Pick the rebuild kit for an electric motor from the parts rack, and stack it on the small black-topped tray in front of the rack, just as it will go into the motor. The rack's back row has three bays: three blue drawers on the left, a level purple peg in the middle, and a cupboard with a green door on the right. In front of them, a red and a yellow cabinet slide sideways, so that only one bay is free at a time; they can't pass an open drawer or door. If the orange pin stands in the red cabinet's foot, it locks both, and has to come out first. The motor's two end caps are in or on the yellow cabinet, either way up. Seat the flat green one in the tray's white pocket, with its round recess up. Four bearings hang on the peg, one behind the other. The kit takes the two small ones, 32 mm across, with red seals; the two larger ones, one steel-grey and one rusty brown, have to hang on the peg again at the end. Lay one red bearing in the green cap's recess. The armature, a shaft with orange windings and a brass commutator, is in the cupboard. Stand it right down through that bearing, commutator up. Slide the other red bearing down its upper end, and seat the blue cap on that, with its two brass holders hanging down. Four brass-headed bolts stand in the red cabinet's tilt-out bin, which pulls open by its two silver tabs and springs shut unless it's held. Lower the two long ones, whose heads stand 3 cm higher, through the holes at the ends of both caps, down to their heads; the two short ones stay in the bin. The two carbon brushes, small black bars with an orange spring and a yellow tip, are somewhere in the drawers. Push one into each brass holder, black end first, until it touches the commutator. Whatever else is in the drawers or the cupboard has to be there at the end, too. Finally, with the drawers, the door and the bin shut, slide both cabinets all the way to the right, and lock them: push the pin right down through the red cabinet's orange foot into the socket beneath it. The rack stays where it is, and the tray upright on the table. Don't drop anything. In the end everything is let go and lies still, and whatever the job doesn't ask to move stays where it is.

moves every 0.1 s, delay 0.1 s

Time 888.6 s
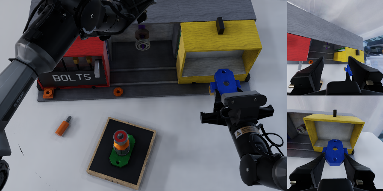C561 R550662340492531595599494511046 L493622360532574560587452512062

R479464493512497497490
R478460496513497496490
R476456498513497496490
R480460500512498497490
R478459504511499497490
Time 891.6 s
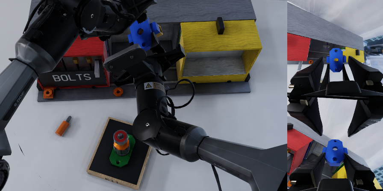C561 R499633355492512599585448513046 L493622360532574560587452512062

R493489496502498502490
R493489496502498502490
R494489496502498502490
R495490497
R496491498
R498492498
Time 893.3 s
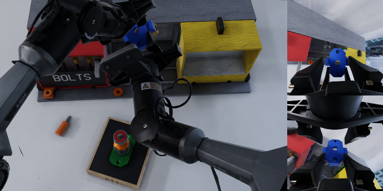C561 R497631354490511599585449514046 L493626361532573560586451514062

L505503507
L505503507
L505502507
L506502508
L506501508
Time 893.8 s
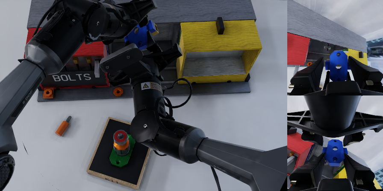C561 R497631354490511599585449514046 L494629364531573560586452514062

L506500508
L505497506502500499492
L504495504502500499492
L504494502502500499485
L503495502502500499485
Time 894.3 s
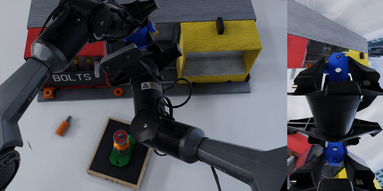C561 R497631354489511599585449515046 L495630365532573560586451514049

L502496502502500500485
R502499500 L502496501501500500485
R502499500 L502497501501500500492
L501497501501500500492
L500498501501500500492
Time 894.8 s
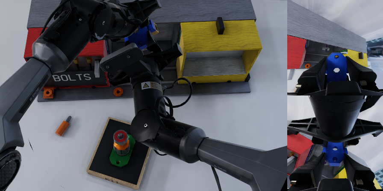C561 R497630355489511599585450514046 L496630365532573561586451513046

hold
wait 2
R500501499499500499516
R500501499499500499516
R499502499499500499510
R498507499 L500496499
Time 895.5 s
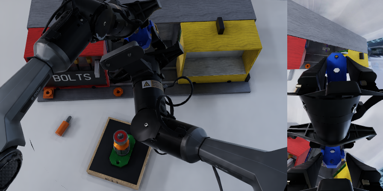C561 R498628355490509599585450513061 L496631366531573561586452513046

R498508500 L500496499
R498508500 L500497499
R498507500 L500497499
R498506500 L500497500
R498505500 L500497500
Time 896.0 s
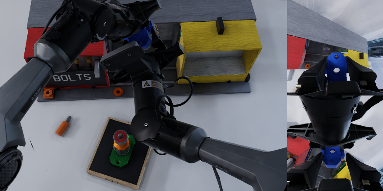C561 R498629355491510599586450513061 L496631366531573561586452513046

R498505500 L499497500
R498504500 L499497500
R498503500 L500497500
R499502500 L500497500
L500497500
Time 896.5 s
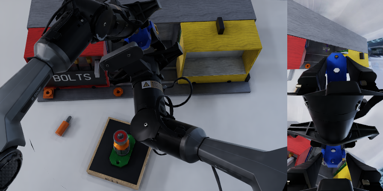C561 R498630355490511599585450514061 L496631366531573561586452513046

L500497500
hold
hold
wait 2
R501500490
R503499480
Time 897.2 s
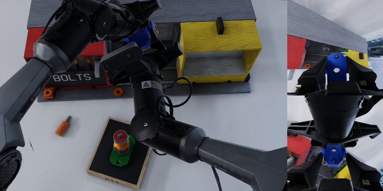C561 R498630354490511599585449514061 L496630365532573561586451513046

R505497473
R506492470
R512498468500498502500
R516506466499494502500
R517511467499492503500
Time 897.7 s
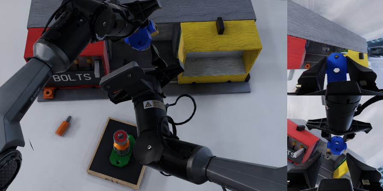C561 R500633342486514598583448519061 L496630366532573561586451513046

R516512468499491503500 L500504488498503503490
R514513466498490503500 L500508476497506507490
R514513465497489502500 L501512467496509510490
R515514465497489503500 L501516462494510513490
R516514465497490503500 L500519460494511514490
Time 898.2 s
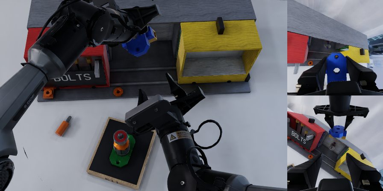C561 R507640328473518595580450532061 L495630358531576558590457508046

R517514466497490503500 L498519461494510514490
R518514466497490503500 L497519461494510513490
R519515466496490503500 L496518461494510513490
R518515467496491503500 L495518462494510514490
R519515468496491503500 L493518461494511514490
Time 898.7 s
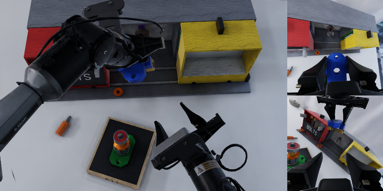C561 R515648314461523589576453546061 L495635343526583549596471498046

R520515468496491503500 L491518461494511514490
R521516468497491503500 L490518461494511514490
R514509479498494503500 L489518459494511515490
R506502491500497503500 L488519457493512516490
R501495498501499503500 L488518463494511514490
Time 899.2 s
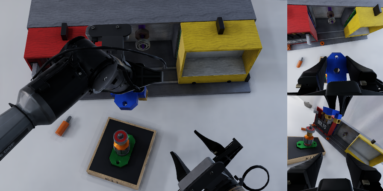C561 R522655303452528583571457556061 L492638328519589542598486485046

R500494500 L490519467494510513490
R501495500 L492519470495509511490
R501495500 L493519473495508511490
R501496500 L493518476495507510490
R501497500 L493516480496505509490
